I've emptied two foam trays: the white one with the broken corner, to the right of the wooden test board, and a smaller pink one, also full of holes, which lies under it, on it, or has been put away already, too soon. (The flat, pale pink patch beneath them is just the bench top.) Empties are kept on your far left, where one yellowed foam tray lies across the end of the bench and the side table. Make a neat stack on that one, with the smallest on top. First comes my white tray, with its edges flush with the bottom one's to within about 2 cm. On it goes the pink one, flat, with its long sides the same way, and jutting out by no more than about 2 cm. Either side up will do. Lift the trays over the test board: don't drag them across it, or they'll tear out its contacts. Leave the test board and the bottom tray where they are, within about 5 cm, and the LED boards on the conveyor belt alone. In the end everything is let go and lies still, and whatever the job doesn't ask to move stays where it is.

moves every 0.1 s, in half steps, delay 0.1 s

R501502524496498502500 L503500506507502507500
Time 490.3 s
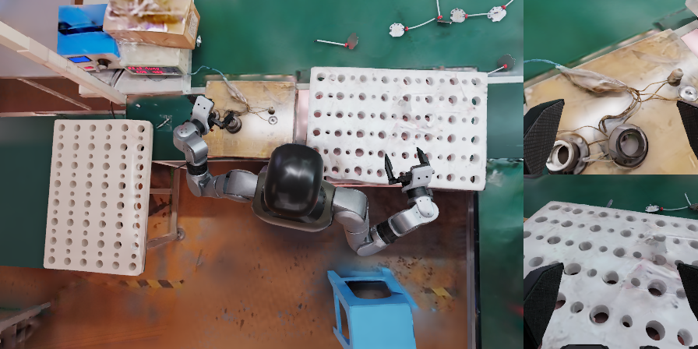C583 R572724281481526595598502519083e549729215 L442730319545561566584497446082e426725257

R500504548494496503500 L505502511512504513500
R499510571491494505500 L508502515519506520500
R498514577489496507500 L507500519521506524500
R499516569487496506500 L506498517521506524500
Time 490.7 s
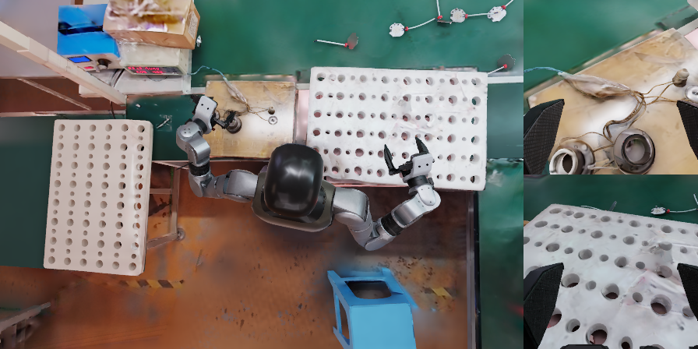C583 R572724291476528593597505523083e554729221 L444730321542559569582508443082e427727257

R495518569487496506500 L506498517519506524500
R493520573488496504500 L508498515521506524500e502504486
R490520578489496505500 L508498515521506525500e502502484
R488522576488498504500 L512498515521508524500
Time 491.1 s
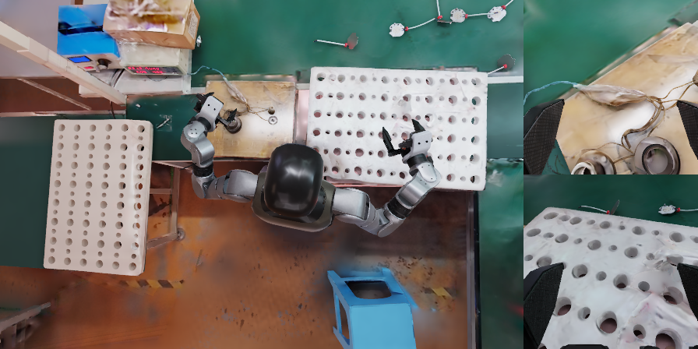C583 R570726305472532590596509526083e561729231 L444731324535557575578526443082e429728255

R484524577488498502500 L516496516521510524500
R481524575490498501500 L512496515521508524500
R479524575490498499500 L510496513521508525500
R477524575490500499500 L510496513521508525500
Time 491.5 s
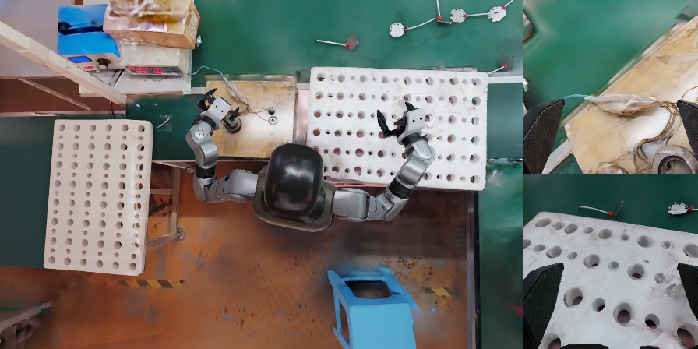C583 R567730318471537588596512527083e563729242 L446731326533552579571542443082e429729253

R475524576490500497500 L509494511521508525500
R471526574492500497500 L509494511521508525500
R469526575492500497500 L511492509521508525500
R467524573494502497500 L511492509521508525500
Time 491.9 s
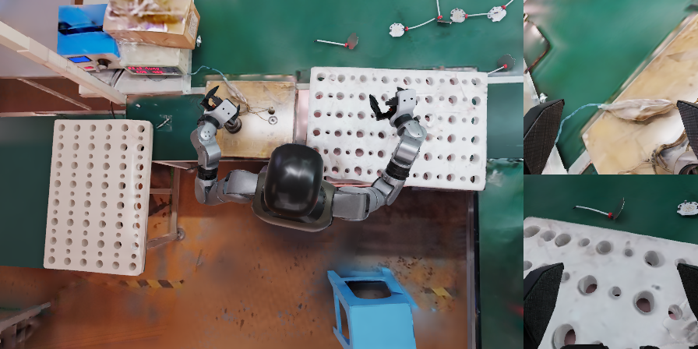C583 R562735331471542586596514525083e562729254 L447731328530548583561557445082e430729250

R463520573493502493500 L511492509523508525500
R461522572493504493500 L511492507523508525500
R461518572495506491500 L511492507523508525500
R458520568493508491500 L511492505521508525500
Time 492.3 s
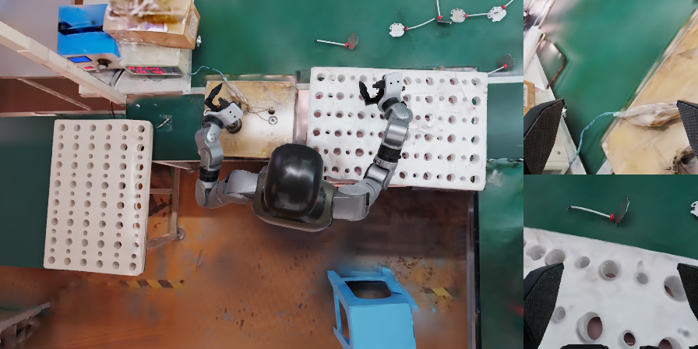C583 R556740343474547584597514522083e557728264 L449730329527541587549572450082e430729248

R456518568492510487500 L510490503523508525500
R456514564490510487500 L510490503521508524500
R454512562486516486500 L512488500525510525500
R455510558484518486500 L514488500526510527500
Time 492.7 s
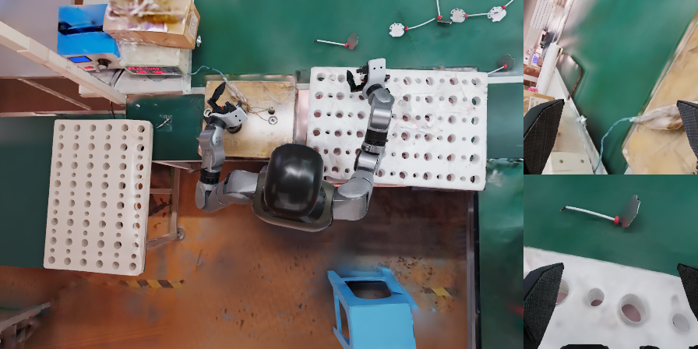C583 R548745354483555582599510514083e549725273 L451729330526534590536583458082e430728245

R463508543486516488500 L512490498523508521500
R474504534484518486500 L514488496525510523500
R476496531484520488500 L513486492527512523500
R483490524489516489500 L513488494523510519500
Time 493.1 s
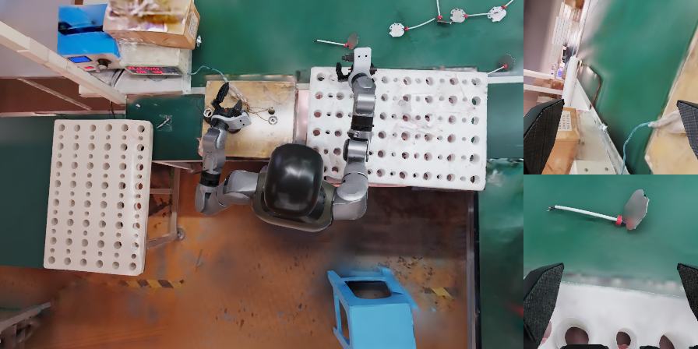C583 R541748360495564576600506502083e541720281 L452728329527525593522592469082e430728243

R488488518489514491500 L513484492525512519500
R490484513489514491500 L515482488531514520500
R488478514495508493500 L511488489522510515500
R493480511 L511486489522510513500
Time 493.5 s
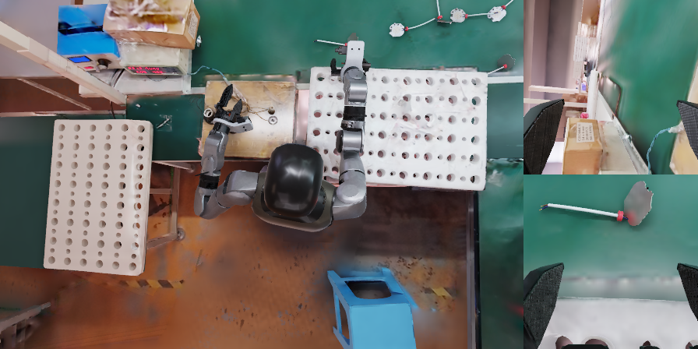C583 R540750361503571570600503493083e537715285 L454726328532515594509598481082e430726240

R498476512505498495500 L509484489519508510500
R496474513506498497500 L508486487519510510500
R496472515508498497500 L507488491517508508500
R496468517509498495500 L507488491517506508500e507504493
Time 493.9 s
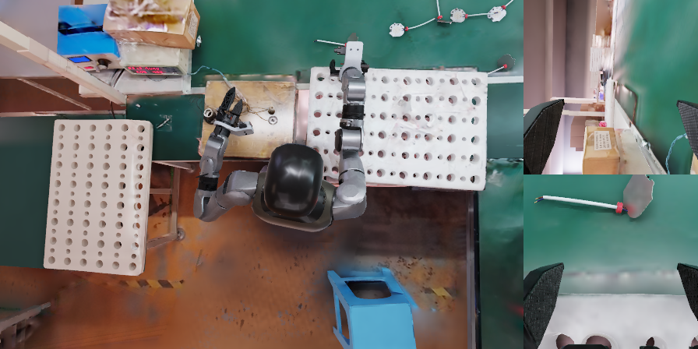C583 R540750361503572569600502493083e536714286 L456724326536508593504599491082e430726238

R498476512507498495500 L507488489515506506500
R499482508 L506488487515506506500
R497490504 L505492491511506505500
R498496502 L501494496506504503500
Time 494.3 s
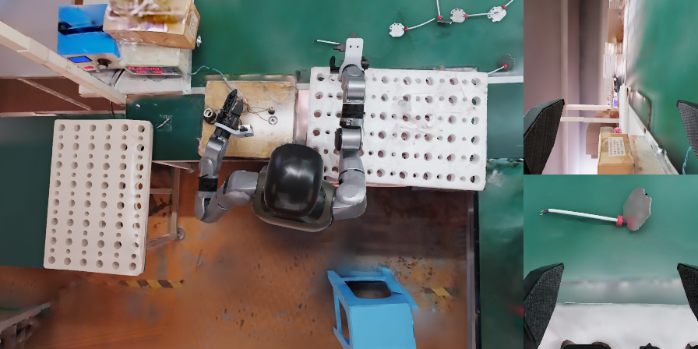C583 R540747362504570571600501493083e536713286 L457722325540501592500600499082e431726237

L500496498
L500496498
hold
hold
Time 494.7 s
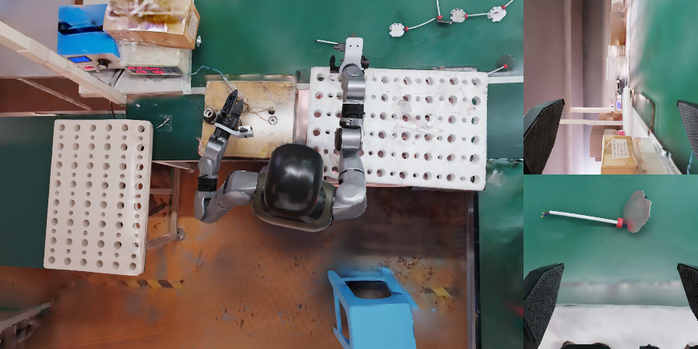C583 R540747362504570572600501494083e536713286 L457722325540500592500600500082e430726237

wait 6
R500510500
R500520500
R500530498
R501540492
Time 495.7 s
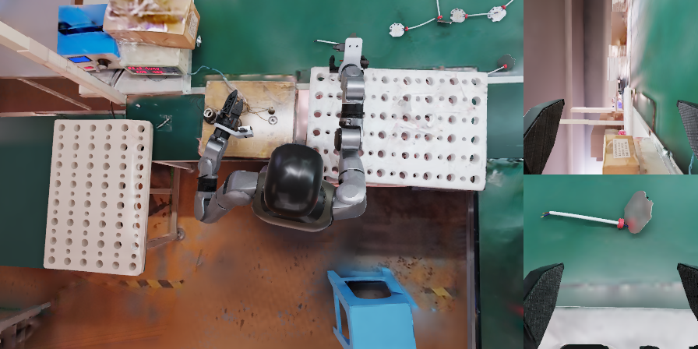C583 R540749362504569572600501494083e536714286 L457722325540500592499600500082e430726237

R500536484
R499528478
R494512469500496500500
R490514457496494501500
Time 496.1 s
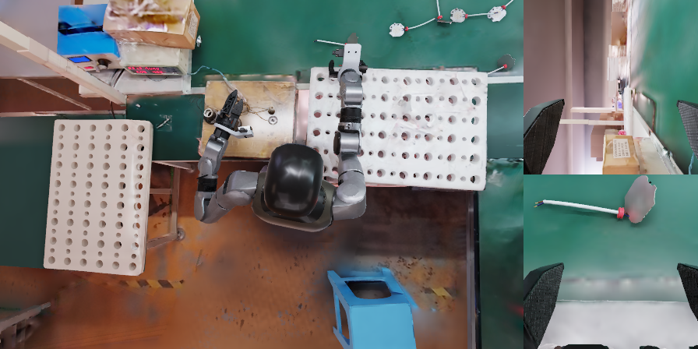C583 R539752360505568574600500493083e536719283 L457722325540500592499600500082e430726237

R490514453494492501500
R488512453492490501500
R489502463492492501500
R492492473492494501500
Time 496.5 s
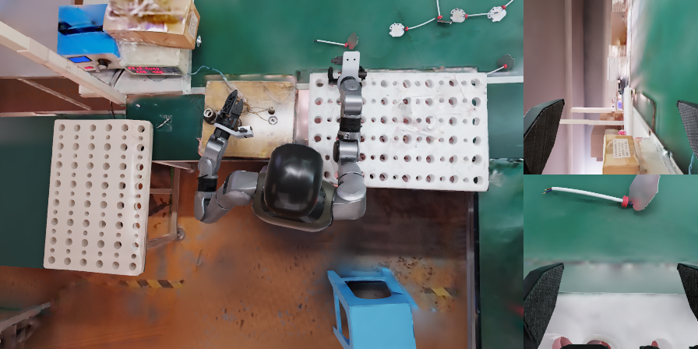C583 R538752354501568573600500498083e536724279 L457722325540500592499600500082e430726237

R508480483499496496500
R523468489507498493500
R543464486518498486500
R554470481522498479500
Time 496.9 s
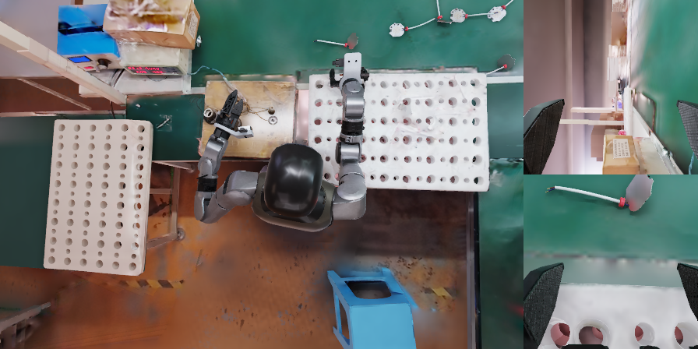C583 R541746352503565576600496500083e539726277 L457722325540500592499600500082e430726237

R563472470527496472500
R562468466530496468500
R561468456530498466500
R559464454530498464500
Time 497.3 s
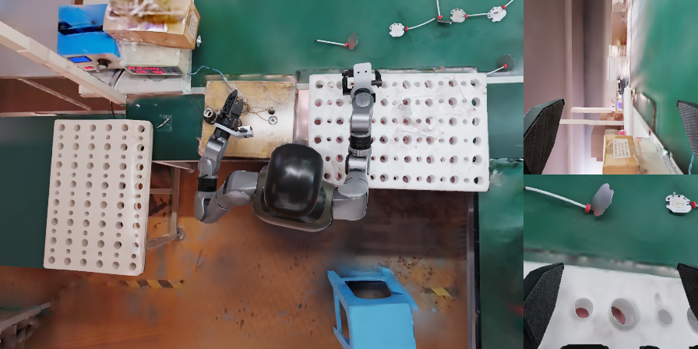C583 R552743346512552585597477500083e546731268 L457722325540500592499600500082e430726237

R540472467521498475500
R538472463519500475500
R544476452519502471500
R545482454515504474500
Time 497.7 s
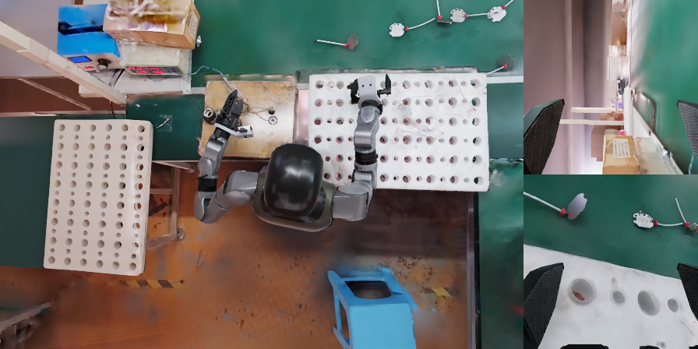C583 R559739339519539590592461498083e551734257 L457722325540500592499600500082e430726237

R543474454515506472500
R547474446514506470500
R545480446511508472500
R543476444513506472500
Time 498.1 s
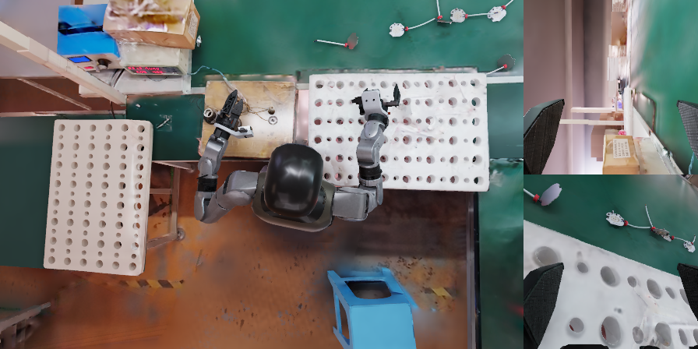C583 R565737331525529592585447494083e554735246 L457722325540500592499600500082e430726237

R550474437514510468500
R549478439510510470500
R545470440512510468500
R548472431510510466500
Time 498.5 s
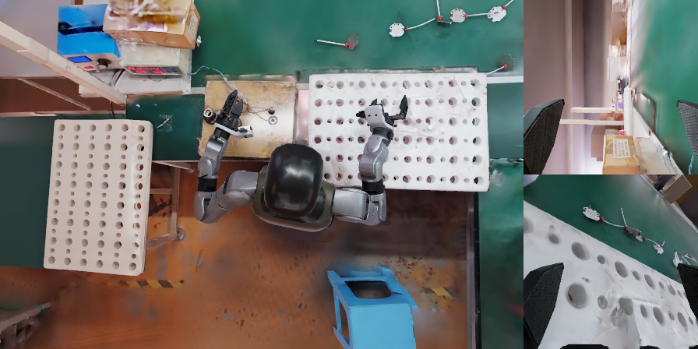C583 R571734322532519593575435488083e555734234 L457722325540500592499600500082e430726237

R546478432508510467500
R544474432508510467500
R545474426508512465500
R543478428506512467500
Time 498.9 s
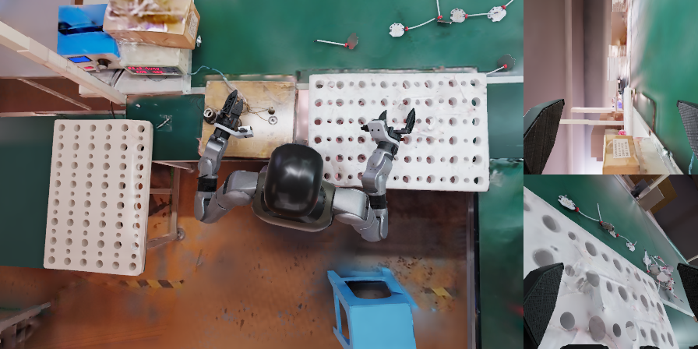C583 R577732310539510592562424482083e554730222 L457722325540500592499600500082e430726237

R541474428506512465500
R540476422504512465500
R542482420500512466500
R540484418500514466500
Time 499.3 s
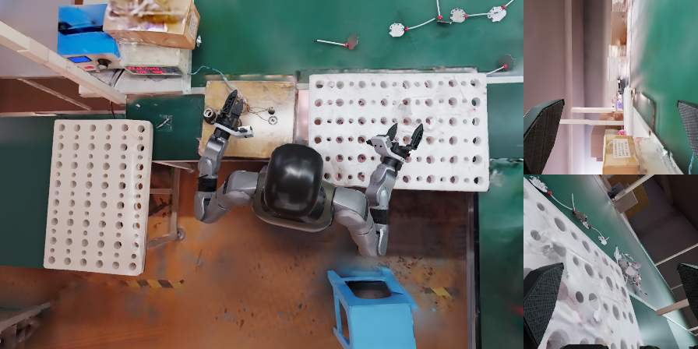C583 R582729298544499590547415477083e552724211 L457722325540500592499600500082e430726237

R540486416500514466500
R539490414498514466500
R537492413496514466500
R535494409494514467500
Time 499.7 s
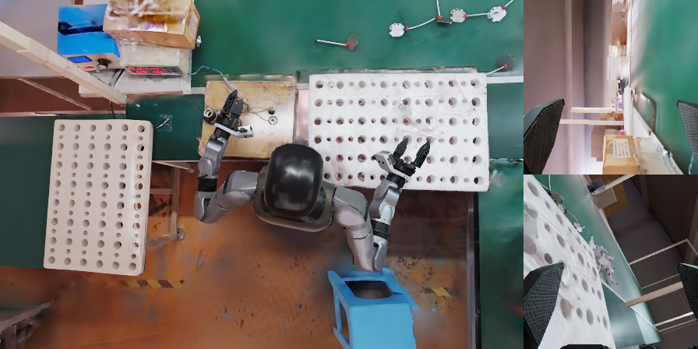C583 R587727286549490587529408473083e548718204 L457722325540500592499600500082e430726237

R536496405492514467500
R526496434493510477500
R526502432491510477500
R526506420489512475500
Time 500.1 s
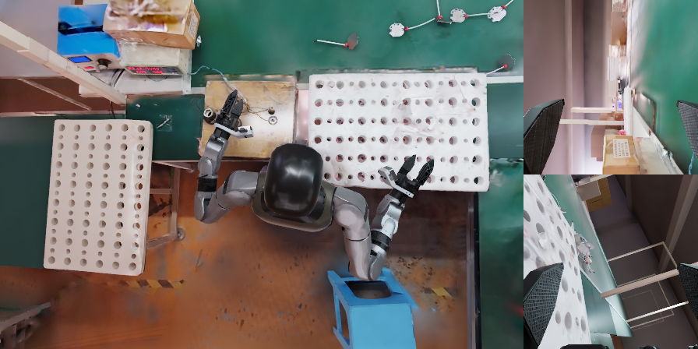C583 R590727276551484585515405472083e544713200 L457722325540500592499600500082e430726237

R532512401486514472500
R527506426489512479500
R523514427486510482500
R522524419483510480500
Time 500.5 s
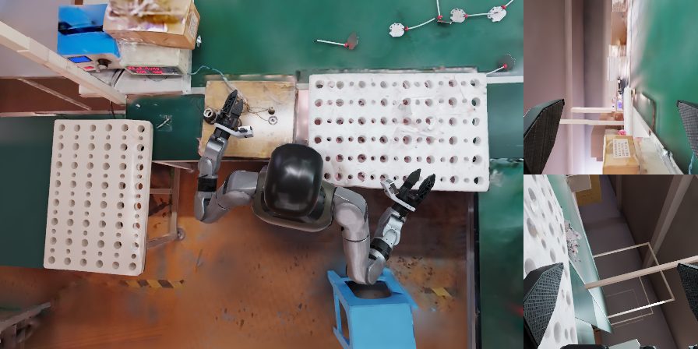C583 R593729265552480583503403475083e543711198 L457722325540500592499600500082e430726237

R524534402481512478500
R519548411478508483500
R512558420476504487500
R507562431475502491500
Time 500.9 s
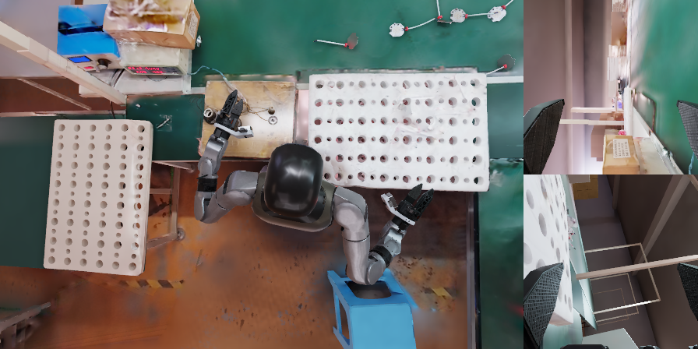C583 R594737254552481584494402482083e543712199 L457722325540500592499600500082e430726237

R503568445475498497500
R501564460476498503500
R500560468478498505500
R500548468480500505500
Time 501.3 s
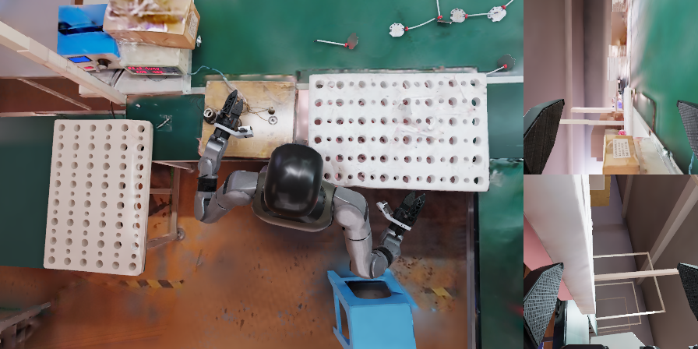C583 R593749251548489587496401489083e546716202 L457722325540500592499600500082e430726237

R504530467484502500500
R504524469484502500500
R505520475486502502500
R505520477486502502500
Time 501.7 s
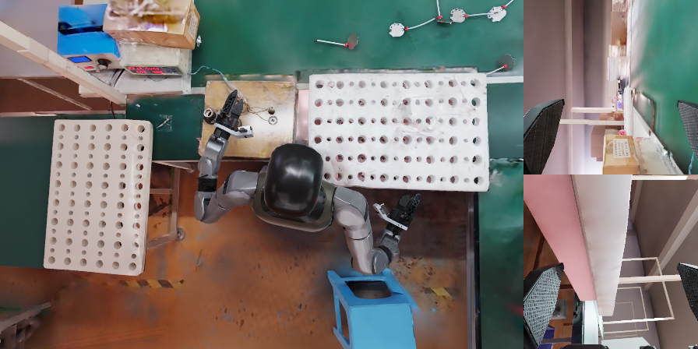C583 R591754252545493589499400493083e548718203 L457722325540500592499600500082e430726237

R507516475486502502500
R509514473486504500500
R509514473488504500500
R509514473488504500500
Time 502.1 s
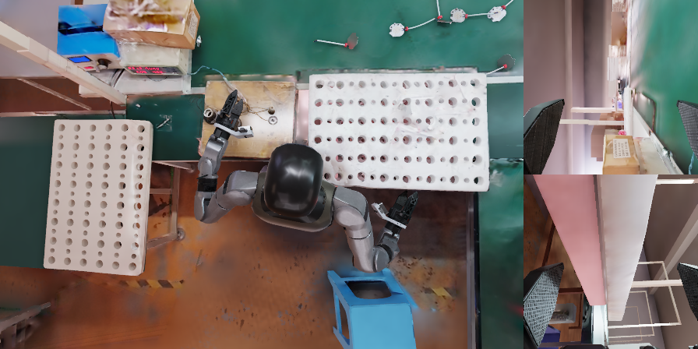C583 R591757253544496590501400495083e548719205 L457722325540500592499600500082e430726237

R509514473488504500500
R509510473488504500500
R510506470490504499500
R510502470490506497500
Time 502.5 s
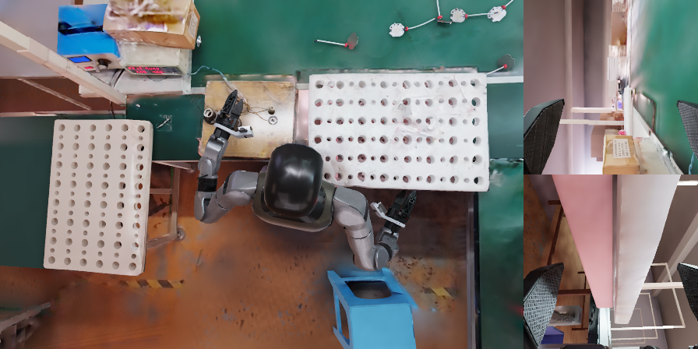C583 R590759253543498590502400496083e549720206 L457722325540500592499600500082e430726237

R512500470492506497500
R510498470492506497500
R512500468490506497500
R512498468490506497500
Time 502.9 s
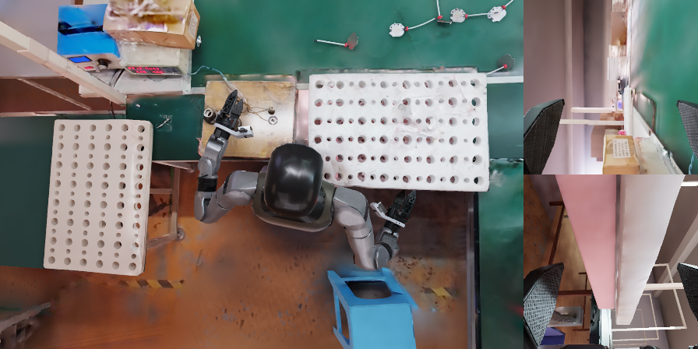C583 R590759252543499590502400497083e549720206 L457722325540500592499600500082e430726237

R511496476494506497500
R508498485496504497500
R507498491
R503500494
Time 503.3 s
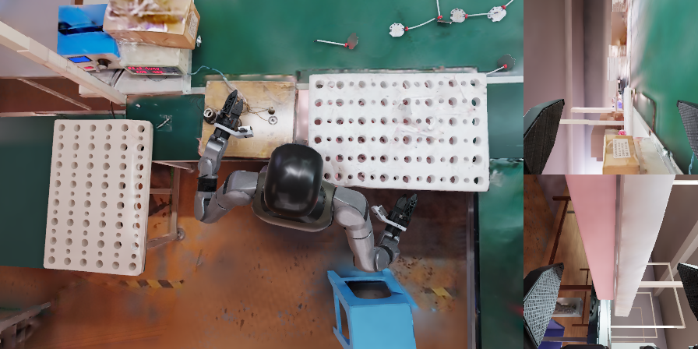C583 R591759250544501590501400500083e549719205 L457722325540500592499600500082e430726237

R502498498
R502498498
hold
hold
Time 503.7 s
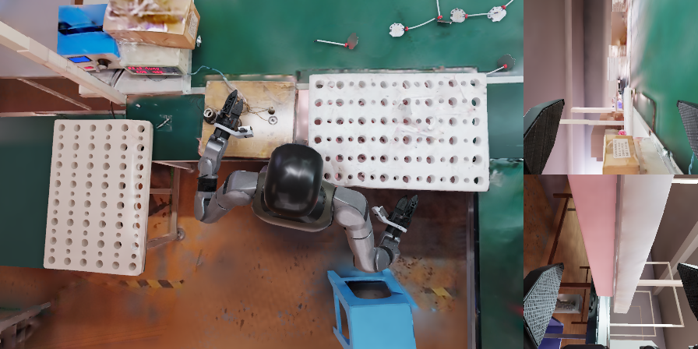C583 R591759249545501589501400501083e549718205 L457722325540500592499600500082e430726237

hold
R506500513500498500500
R513500525500494500500
R523502539502490500500
R528502543500488502500
R518506528498492502500
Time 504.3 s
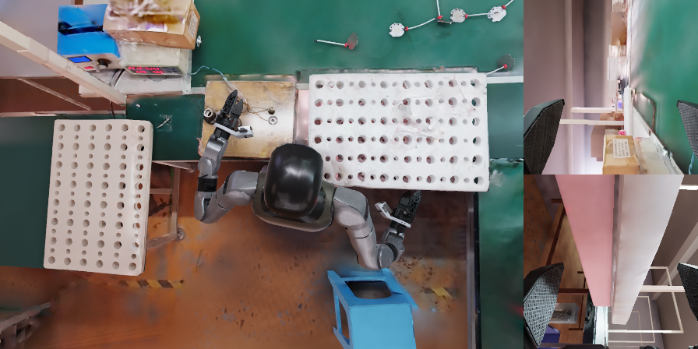C583 R595758255540499592499400500083e552719207 L457722325540500592499600500082e430726237

R513508523499494504500
R513506525500494502500
R513504527500492502500
R509504521498494502500
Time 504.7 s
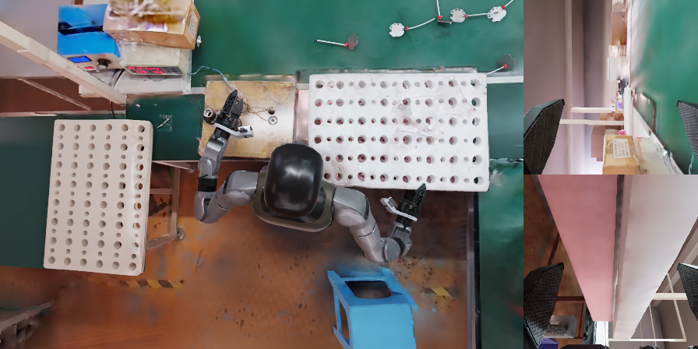C583 R598758259537500593500400500083e556721211 L457722325540500592499600500082e430726237

R504506514498494502500
R504506512
R504504514
R502504514498494500500
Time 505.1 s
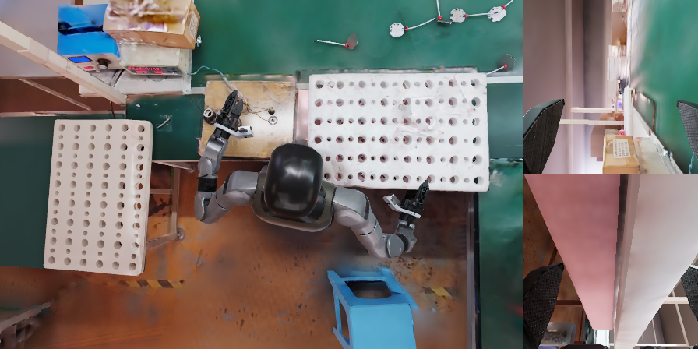C583 R600759261536500593501400500083e558721214 L457722325540500592499600500082e430726237

R502504516498494500500
R504504514498494500500
R502504512
R501502508500496502460
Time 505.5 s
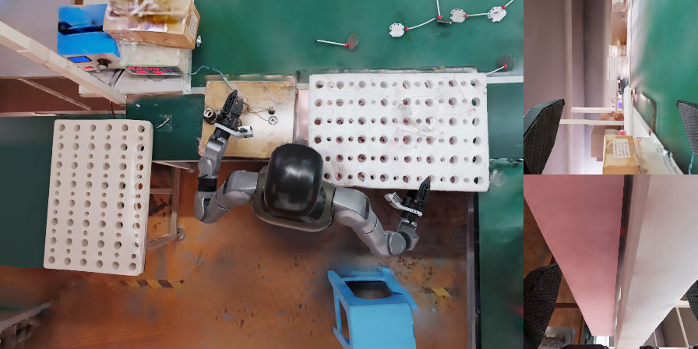C583 R601759263534501594500400501083e560722215 L457722325540500592499600500082e430726237

R499502506500496502460
R497502504500496500460
R497502504500498500460
R497502506500498500460
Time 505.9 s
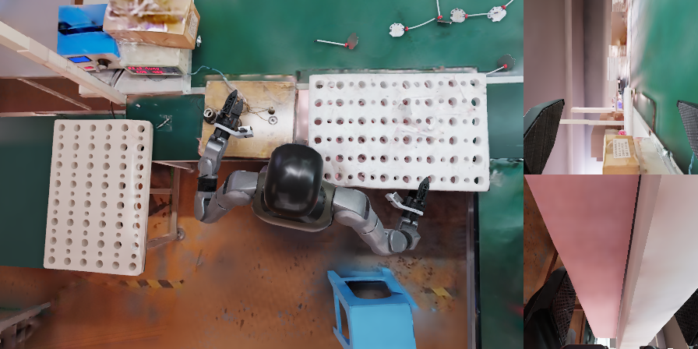C583 R601759263534501594501400500059e560722216 L457722325540500592499600500082e430726237

R497502506500498500460
R497502504
R497502504
hold
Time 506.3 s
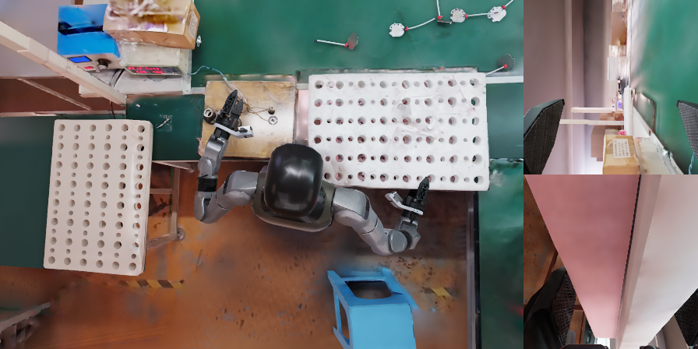C583 R601759264533501594501400500059e560722217 L457722325540500592499600500082e430726237

hold
hold
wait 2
R501486506
R504470514502500500490
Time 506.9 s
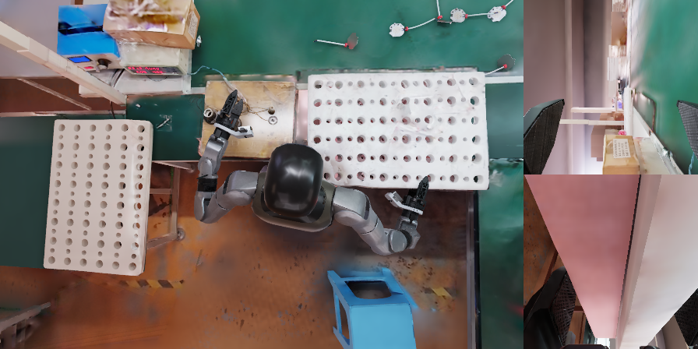C583 R600759264532501595501400501059e560721216 L457722325540500592499600500082e430726237

R511452535508504497490
R515440553514506496490
R516442546516506496490
R513442553518506496490
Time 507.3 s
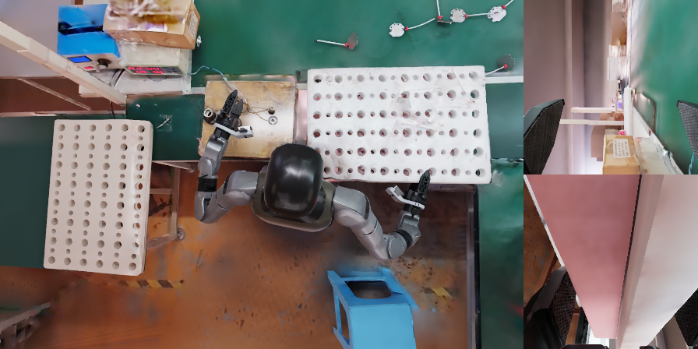C583 R601753271533500594500400500059e559720213 L457722325540500592499600500082e430726237

R510448563518506496490
R507446574520506495490
R502448576518506498490
R494452577514506498490
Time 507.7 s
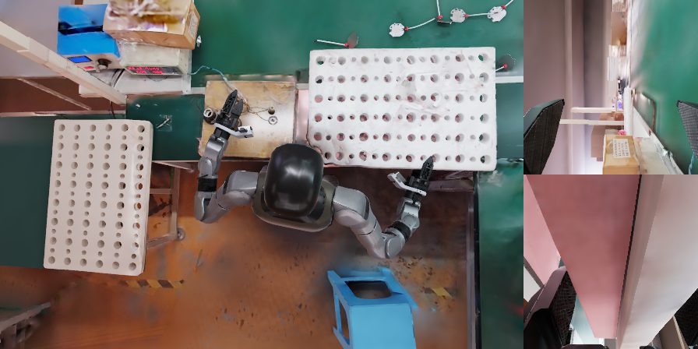C583 R600748282534495594499400495059e558722214 L457722325540500592499600500082e430726237

R490456578512506498490
R495462555512504498490
R487466554510502499490
R478468561508502501490
